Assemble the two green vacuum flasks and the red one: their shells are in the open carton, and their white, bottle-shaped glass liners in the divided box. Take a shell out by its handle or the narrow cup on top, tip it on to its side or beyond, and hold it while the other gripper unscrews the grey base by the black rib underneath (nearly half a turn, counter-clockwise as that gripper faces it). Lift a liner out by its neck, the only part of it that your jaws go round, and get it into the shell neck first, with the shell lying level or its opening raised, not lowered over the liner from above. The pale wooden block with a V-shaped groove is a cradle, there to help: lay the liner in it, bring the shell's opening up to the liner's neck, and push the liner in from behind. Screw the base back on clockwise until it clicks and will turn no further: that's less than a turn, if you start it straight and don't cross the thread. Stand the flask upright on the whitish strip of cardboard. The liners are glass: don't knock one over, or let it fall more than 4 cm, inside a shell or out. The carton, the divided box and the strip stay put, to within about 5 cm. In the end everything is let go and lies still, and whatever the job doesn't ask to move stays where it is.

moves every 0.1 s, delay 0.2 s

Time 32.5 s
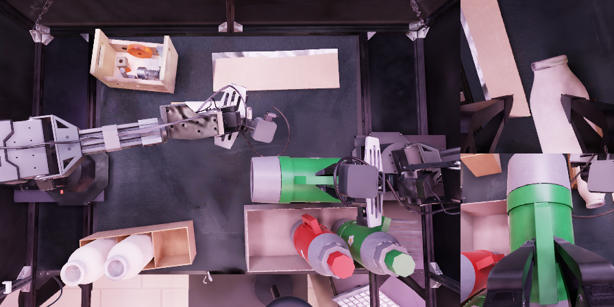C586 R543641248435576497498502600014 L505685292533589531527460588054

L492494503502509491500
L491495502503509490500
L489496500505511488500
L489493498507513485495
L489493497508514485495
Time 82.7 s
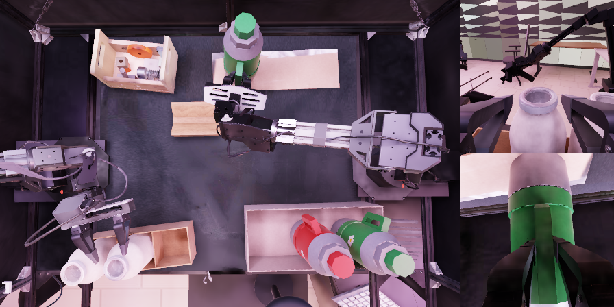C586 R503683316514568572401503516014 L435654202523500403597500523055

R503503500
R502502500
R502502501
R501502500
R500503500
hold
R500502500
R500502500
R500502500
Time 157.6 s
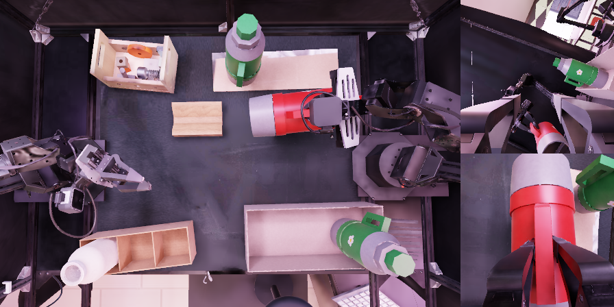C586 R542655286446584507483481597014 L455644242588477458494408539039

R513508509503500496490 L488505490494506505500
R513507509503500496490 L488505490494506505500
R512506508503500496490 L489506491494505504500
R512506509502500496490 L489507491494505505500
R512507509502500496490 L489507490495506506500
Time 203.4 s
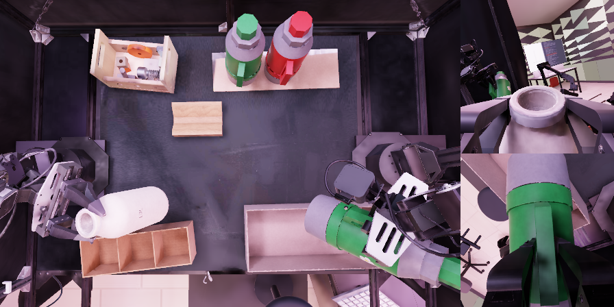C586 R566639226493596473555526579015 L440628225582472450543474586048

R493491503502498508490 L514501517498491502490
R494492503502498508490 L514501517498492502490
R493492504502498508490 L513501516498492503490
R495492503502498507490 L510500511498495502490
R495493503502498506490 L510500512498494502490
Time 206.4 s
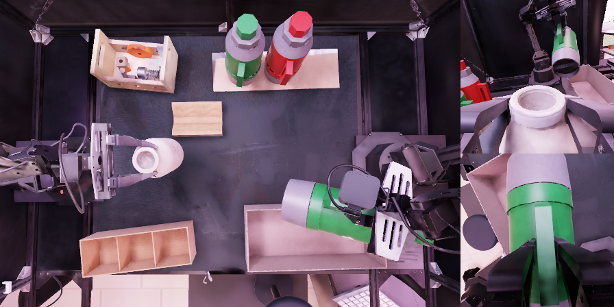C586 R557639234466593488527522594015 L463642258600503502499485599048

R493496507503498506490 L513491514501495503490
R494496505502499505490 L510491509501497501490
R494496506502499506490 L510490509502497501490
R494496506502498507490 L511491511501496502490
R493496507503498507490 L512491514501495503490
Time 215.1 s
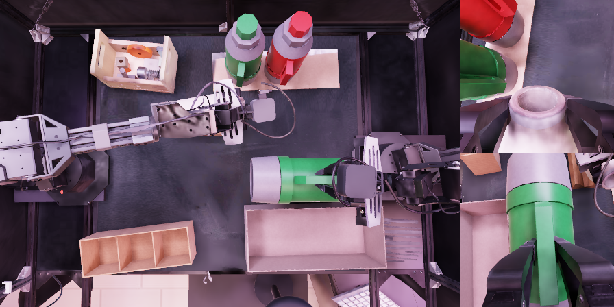C586 R543642248436577497498502600015 L508684294535587535484469594048

L505518497501501510490
L505517497500501511490
L503513498500501508490
L501513498500501508490
L502515497500501509490
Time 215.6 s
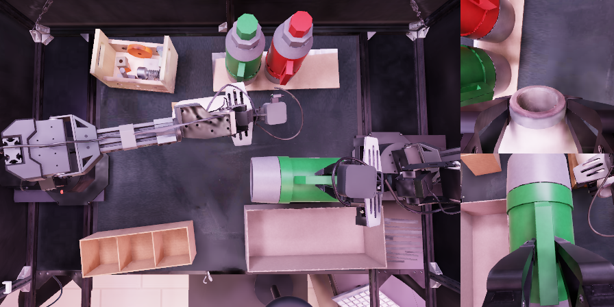C586 R542642248436577497498502600015 L510690294524591534488468594048

L502518497501501510490
L502518498501501510490
L501518498501501511490
L501514499500501508490
L500514498500501508490
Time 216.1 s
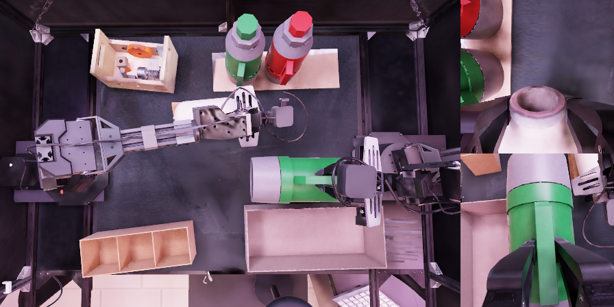C586 R542642248436577497498502600015 L512697293512593534493467594048

L499515498500501509490
L500516498501501510490
L500515498500500510490
L499510498500500507490
L498505499500500504490
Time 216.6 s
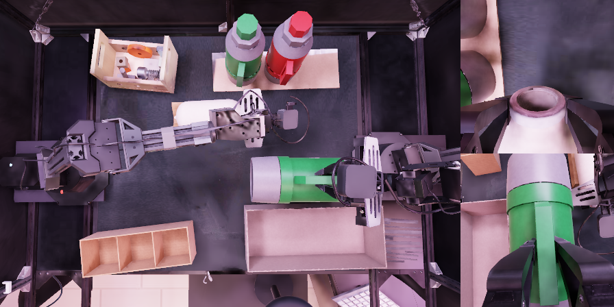C586 R542642248436577497498502600015 L513703294502594534496467594048

L498503498
L497502497
L497502498501501502514
L497501498501501501511
L497501498500501501509
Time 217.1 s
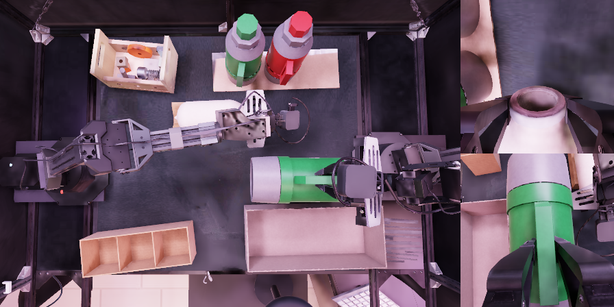C586 R542642248436577497498502600015 L513704294500594534497466594052

L496502499
L497501498
L498500498
L499499499
L500493497
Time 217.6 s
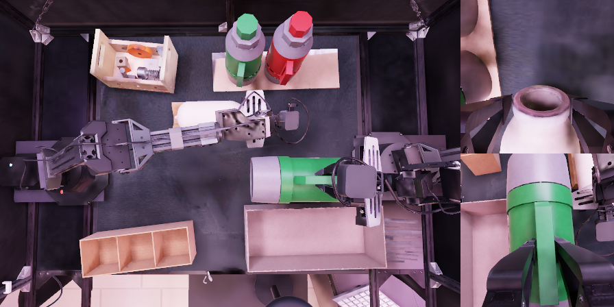C586 R542642248436577497498502600015 L513705294499594534498466594057

L500487494
L501482492
L503483494
L504479496500501497500
L503476497500502496500
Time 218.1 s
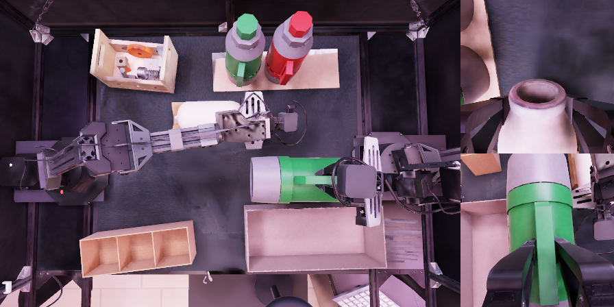C586 R542642248436577497498502600015 L511704292496594533499467594057

L502473496500503496500
L501473496500504496500
L499478497500503497500
L497480500500505495500
L494481502500509494500
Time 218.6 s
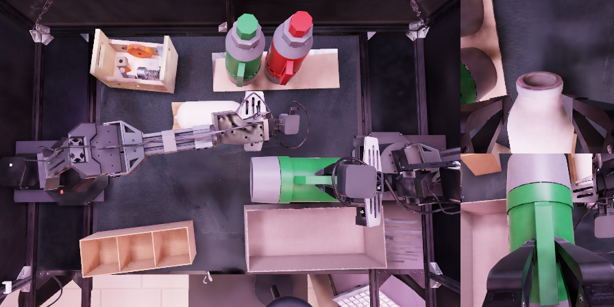C586 R542642248436577497498502600015 L511696291501594533503467594057

L494480504500511492500
L496485503500507494500
L494487507501507493496
L491488509501510492500
L491487510501511491500
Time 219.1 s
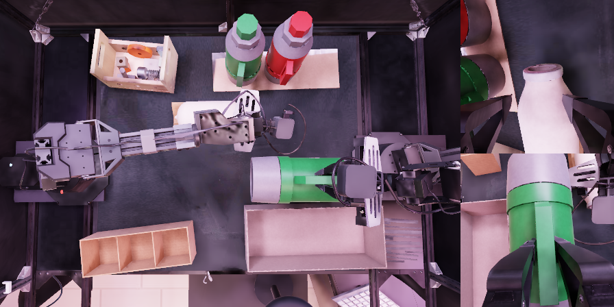C586 R542642248436577497498502600015 L508690290514593533515465593055

L490486510502512489500
L489487508502513488500
L492488506502510489500
L492489505502510489495
L490491504504513488495
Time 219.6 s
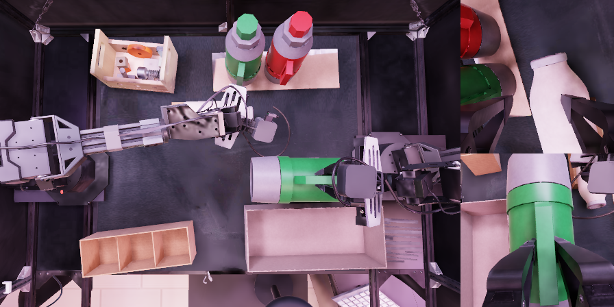C586 R542642248436577497498502600015 L505685293533589531527459587054

L493492504503509490500
L492492503504509489500
L491492501505512488500
L490490500507514485495
L490491500507513484495
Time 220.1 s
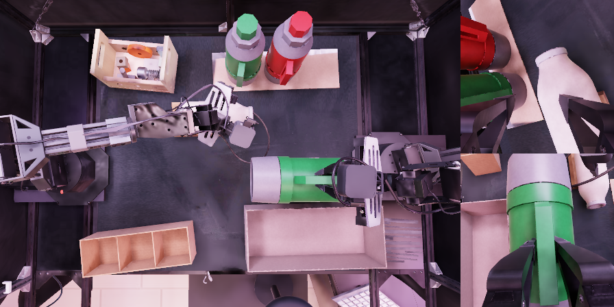C586 R542642248436577497498502600015 L501681292555579529537446576048

R499502502 L491492497508513484495
R496504504 L491493495509513485500
R493507507 L491495493509511486500
R492510509 L492497493508509487500
R493511508 L494498495507507490500
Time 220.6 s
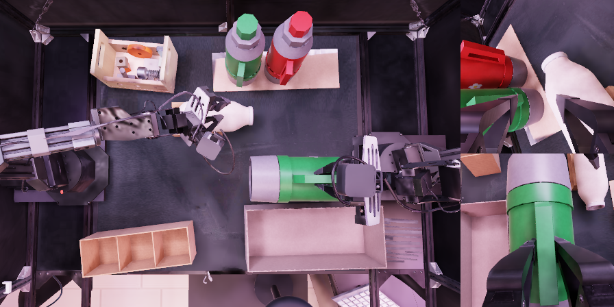C586 R541642249435576497498502600015 L497676289575561525538429559043

R493512507 L495499495507507491495
R493512507 L495500494506506491495
R492512508 L495500494506506490500
R492513509 L495500492507506490500
R492514509 L495501490507506490500
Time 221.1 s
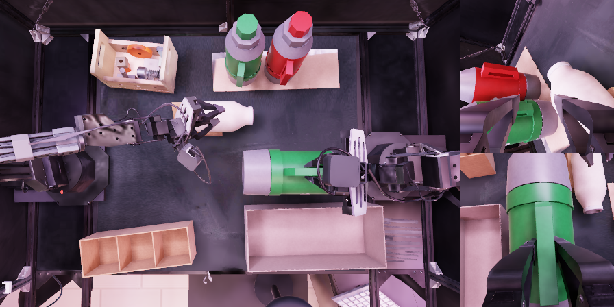C586 R537646254435576498498501600015 L494673284588544520533415541038

R492513508 L495502490507506491500
R493512508 L496502488507506491495
R493511508 L496502487507506491495
R492512508 L497503485507506491500
R495509505 L498505490504504495500
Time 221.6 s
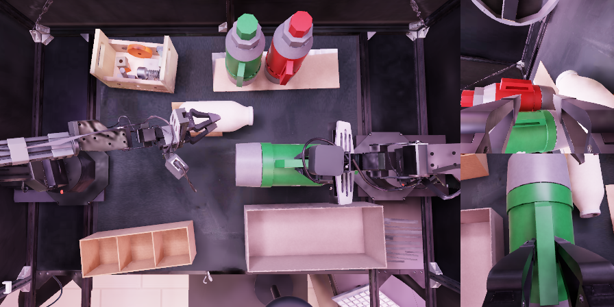C586 R533650257435576498498501600015 L492671280594529516524406526034

R496508504 L499507489503504496500
R496508504 L498509489503503496500
R496509505 L498509486504504495500
R496508505 L499508488504504496500
R497507504 L499509491503503497500
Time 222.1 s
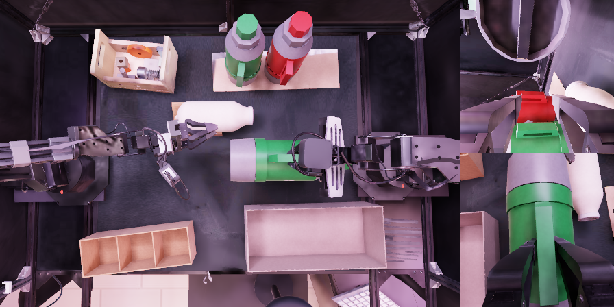C586 R530653260435576498498501600015 L492669273598516510514402513034

R498506502 L499510492502502498495
R498507502 L499511492501502498495
R498506502 L499510492501502498500
R498505502 L500511493501502499500
R499504502 L499511494501501500500
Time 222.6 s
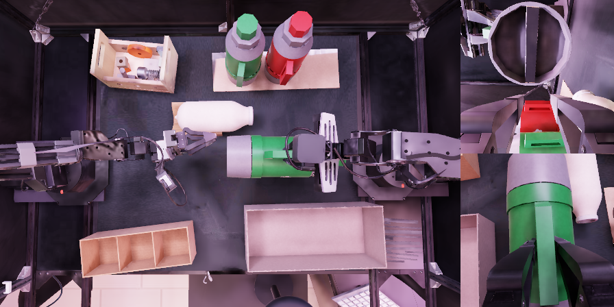C586 R528655262436576498498501600015 L491669269599509506508401506029

R500504502 L499511495501501500500
R500504501 L500510496500501500500
R500505501 L500510496500501500500
R499504501 L500511496500501500500
R499504501 L499511495500501500500
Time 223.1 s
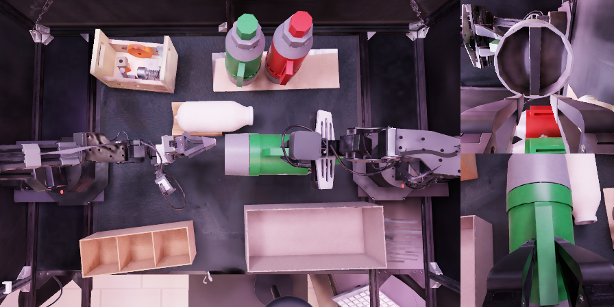C586 R527656263436576498498501600015 L491669267600506504505400503029

R500503500 L500510497
R500503500 L500511498500500501500
R501503500 L499512498
R500503500 L499511497500501501500
R500503500 L500511497
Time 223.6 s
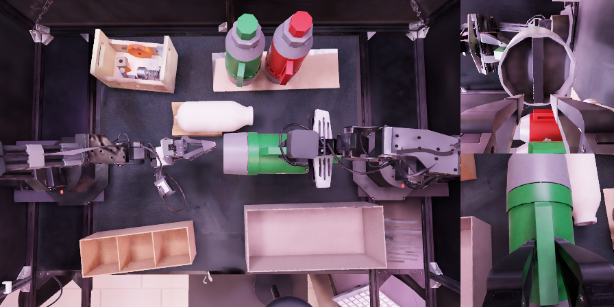C586 R527657264436576498498501600015 L491669265600503502503400500029

R500503500 L500511497500501501500
R500503500 L499511497500501500500
R500503500 L499511496
R500503500 L500510497500500501500
R501502499 L500510499
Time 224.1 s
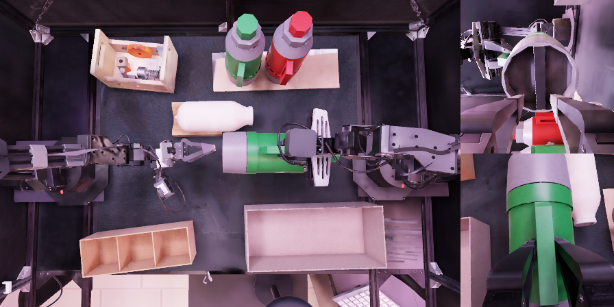C586 R526658264436577498498501600015 L491669263600500500500400498029

R501501499 L500511500
R501502499 L500511502
R501502499 L500511501498499503500
R501501499 L500511502498499503500
L499508501
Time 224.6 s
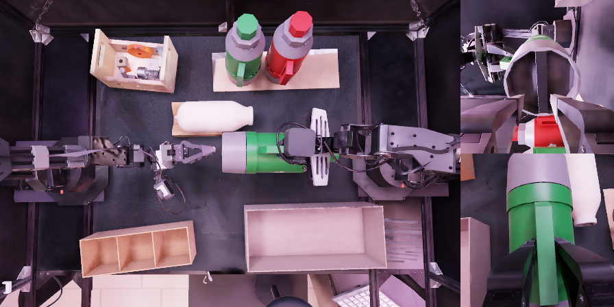C586 R526658264436577497498502600015 L491669263600500500500400497029

L500506501
L500502501
hold
hold
hold
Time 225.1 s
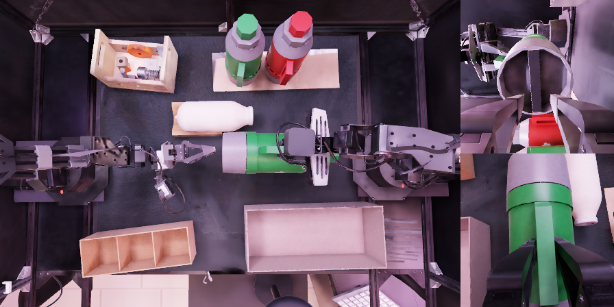C586 R526659264436577497498502600015 L491671263600502500502400498029

L507500499
L513498498500500499500
L516496497
L516495497500501498500
L514495498
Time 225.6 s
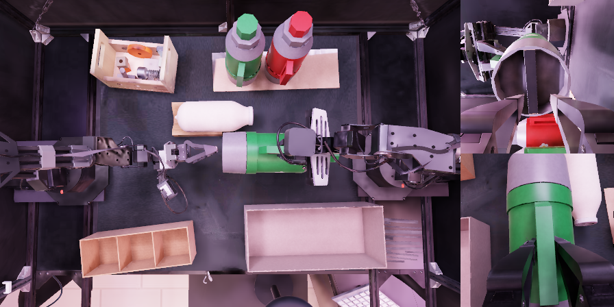C586 R526658264436577497498502600015 L493672263600503501503400499029

L512494499
L512494498499501498500
L512495498
L510495498
L509495498
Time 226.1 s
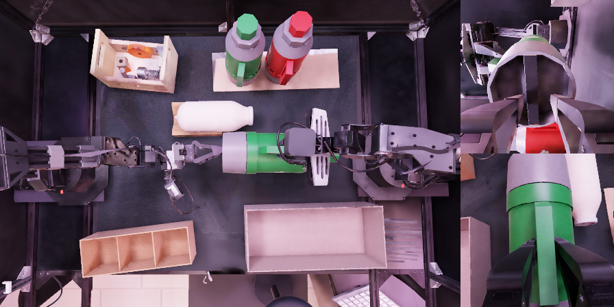C586 R526658264436577497498502600015 L497672263600502500502400500029

L507494498
L505494498
L504495499
L504495499
L504494499
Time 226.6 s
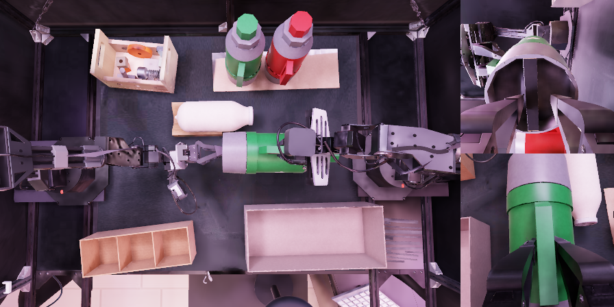C586 R526658264436577497498502600015 L499672262600502500502400500029

L504494499
L503496499
L501497499
L501499499
hold
hold
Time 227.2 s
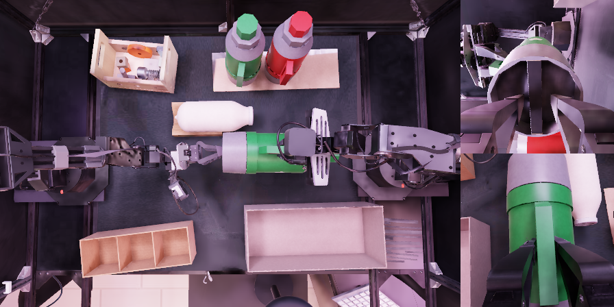C586 R526658264436576497498502600015 L499671262600501500501400500029

L500499501500500500471
L500500501500500500471
L500499501500500500485
L500499501500500500488
L500499500500500500488
L500499499500500500488
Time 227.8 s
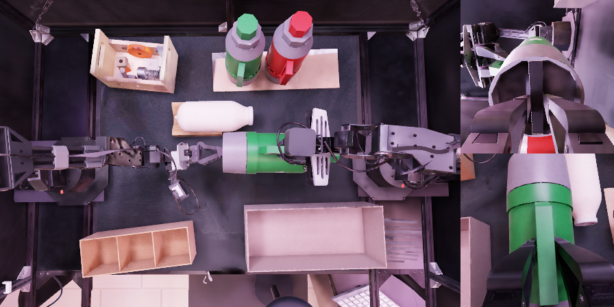C586 R526658264436577497498502600015 L500671262600501500501400503013

R501500500 L500499500484500500490
L499500500468500501490
R502500500 L499499501453500501490
R503500500 L500498501446500501490
R503500500 L499498502444500501490
R503501500 L499498503444500501490
R503502501 L499499503444500501490
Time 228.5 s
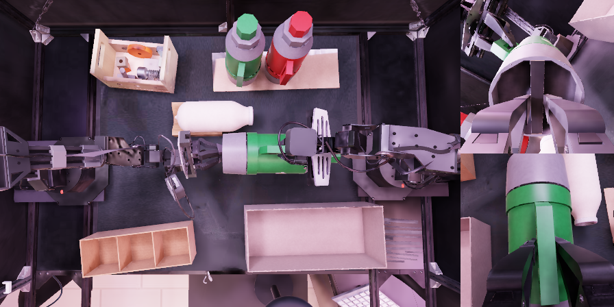C586 R527658264435576497498502600015 L500671261600501499501427568013

R503502500 L500499504444500501490
R503502500 L500498504444500501490
R503502500 L500499504444500501490
R504503499 L500500505444499501490
R503503499 L500500505444499501490
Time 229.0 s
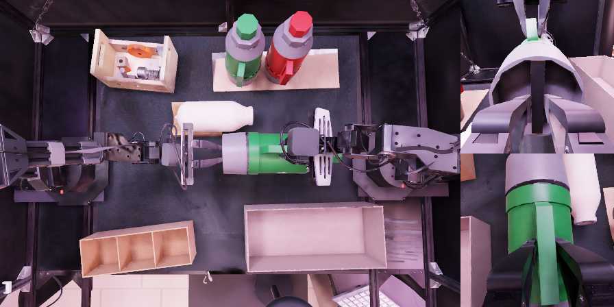C586 R527658264435576498498502600015 L500671261600500499501522597013

R503503500 L500501505444499501490
R503503499 L500501506445499501490
R503503499 L500502506449499501490
R503502499 L500501506453499501490
R502502498 L499501506472499500490
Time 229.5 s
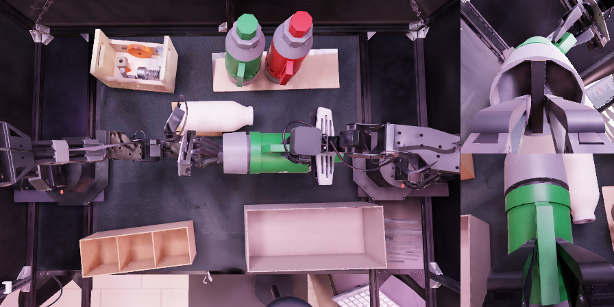C586 R528658265435576498499502600015 L500671261600499500501591541013

R501503498 L499503506490499500490
R503503498 L496503505
R506503498 L493502505
R509503499 L487502506
R511504500 L482502506
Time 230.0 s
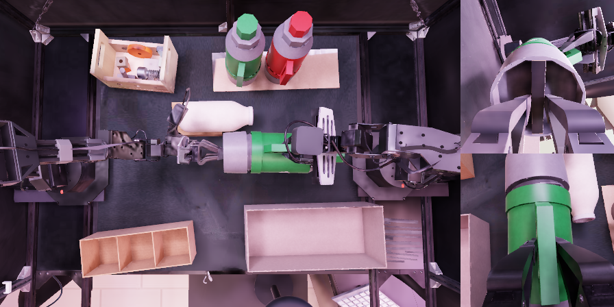C586 R529658265435576498499502600015 L500671261600498500502597524013

R511504500 L480499506503499500490
R508504501 L486499504503499500490
R506506502 L486498504504499500490
R506507504501499498490 L484497504505500500490
R507508505 L481497506505499501490
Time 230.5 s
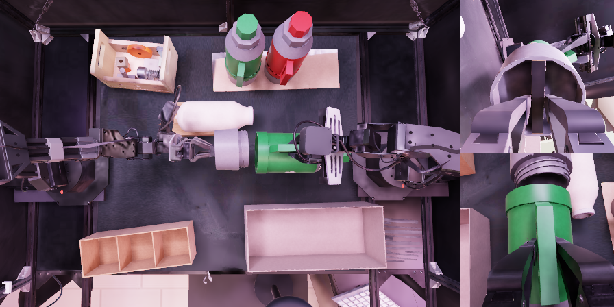C586 R533658265435576498498501600015 L494670263600499501501597525013

R507508505 L481498507505499501490
R507508505501500499490 L481499507505499501490
R506508505 L481499506506500501490
R504506503 L486501504504499501490
R503507503 L486501504505499501490
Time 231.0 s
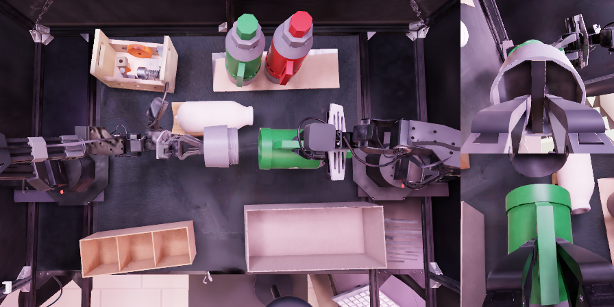C586 R535660268435576499498500600015 L487668265600499501501596529013

R503509504501500499490 L485501505505500501490
R503509506 L482500508506499501490
R504510506 L481501509506499501490
R504510507501500499490 L481501507506500501490
R503509506 L482501507505499501490
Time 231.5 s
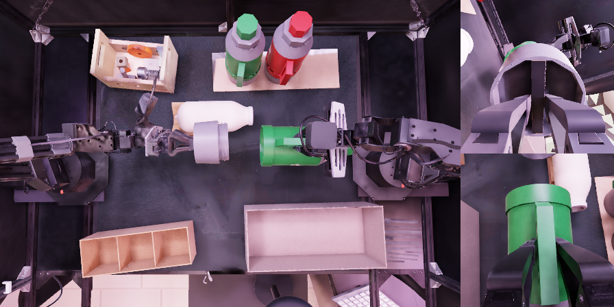C586 R536662270435576500498498600015 L482667267600499501501594533013

R503509506 L482500506505499500490
R503509506501499499490 L482501505505500501490
R503508504 L486502504504500501490
R502508503 L487504505504499501490
R502508503501500499490 L485506505504500501490
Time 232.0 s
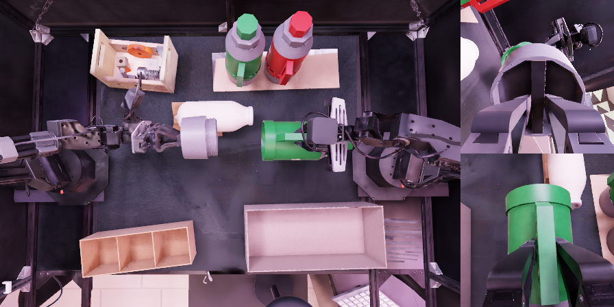C586 R537664273435576502497496600015 L475665270600498502501592539013

R502510506 L483506507505499501490
R503511507 L482505509505499501490
R503511506501500499490 L482505507505499501490
R503512506 L482505507505499501490
R502511506 L482506506505499501490
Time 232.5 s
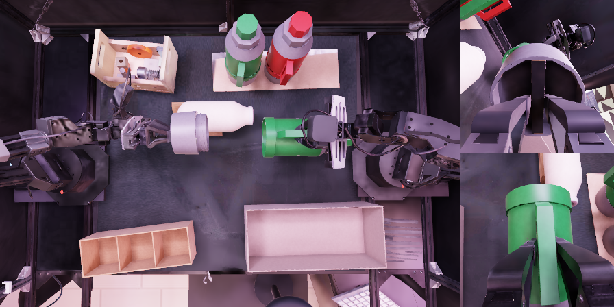C586 R538666275435576503498493600015 L469665273600498502501590544013

R502511505500499499490 L482506506505500501490
R502510503 L487505504503500501490
R501510503 L488507504503499501490
R501511503500500499490 L487509504504500501490
R501512504 L484510507505499501490
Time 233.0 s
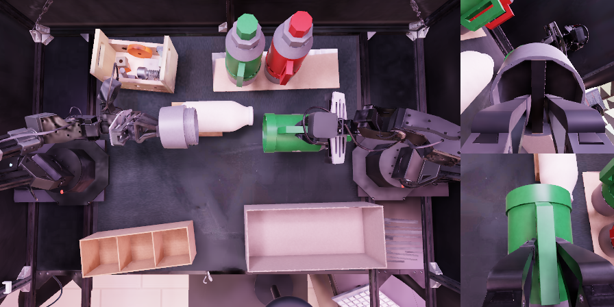C586 R539668278434575504496492600015 L463666276600498501501587549013

R501512505 L483511509505498501490
R501512506500500499490 L484512506504499501490
R502512506 L485512506504500501490
R502512505500500498490 L484512506504499501490
R502512504 L484510506504499501490
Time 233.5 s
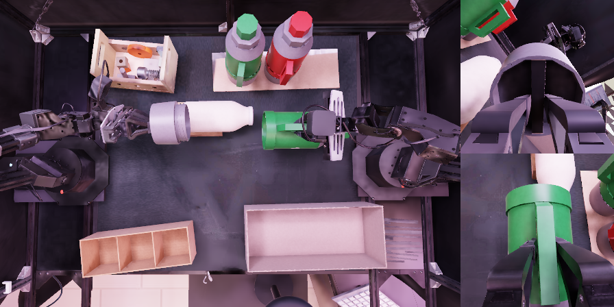C586 R539671280434575505496490599015 L457668279600499502500583556013

R501510503 L489509503
R501511503500500499490 L490510503502500501490
R501511504 L490513503503500500490
R501512504 L488513506504499500490
R501513504500500499490 L487513507504499500490
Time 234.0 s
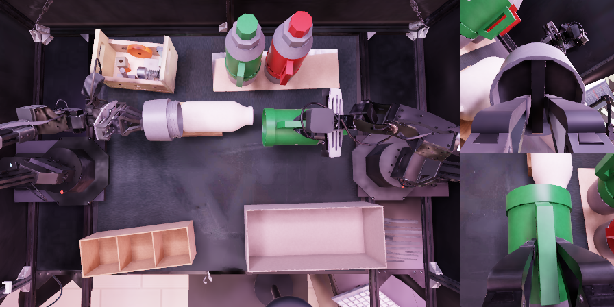C586 R539674282434575506496488599015 L452671282600499502500581559013

R501513505 L487513506504499500490
R501513504500500498490 L488513507504499500490
R501512505 L488511507504499500490
R501512504500500499490 L489511507504499500490
R501510503 L491508505503499500490
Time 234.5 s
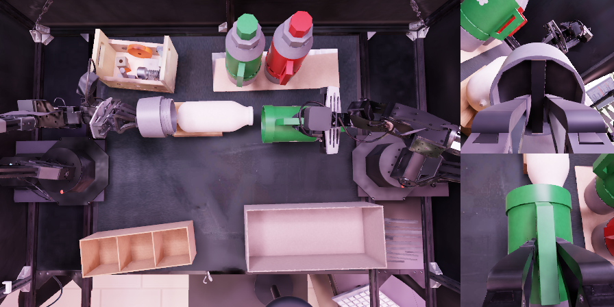C586 R539677284434575508496486599015 L447676284600500502499577564013

R501510502 L493508504503499500490
R501510502 L494508504503499499490
R501510502500500499490 L493509504503499499490
R502511502 L493509504
R502510502 L494508503502500500490
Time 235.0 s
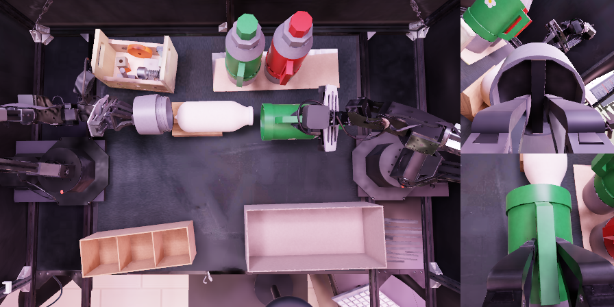C586 R539679286434574509496485599015 L444680287600500503499574567013

R502510502 L495507503503500500490
R501509501 L495506502
R501509501 L495506501
R501508500 L496505501502499499490
R502508500 L497505501
